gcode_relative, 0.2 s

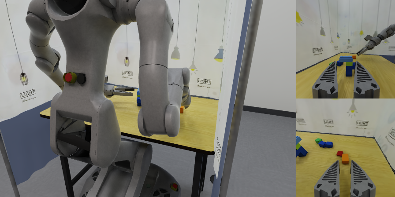R 442 -215 55, 75 14 -65, 18 -98 -1, 47. L 478 106 85, 32 -95 -5, -95 -32 0, 76. Camera -604 -440 529, 86 35 -38, 37 -93 0

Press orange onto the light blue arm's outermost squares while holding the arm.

T1 G91 G1 X4.8 Y0.4 Z-4.6 A0.0 B0.0 C0.0 S47.2
T2 G91 G1 X2.4 Y-6.6 Z0.0 A0.0 B0.0 C0.0 S78.0
